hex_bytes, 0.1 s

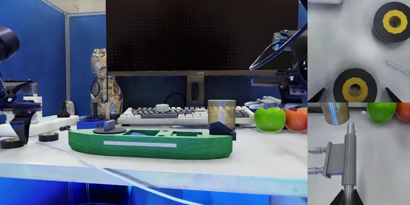R 238 24 415, 4 50 86, 100 3 -6, 10. L -295 92 477, 2 88 48, 100 0 -4, 62. Camera 111, 0 4 100, 100 0 0

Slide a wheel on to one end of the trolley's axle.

8307807E58C77EE7A1FFF8057F97F780480F7FEC55
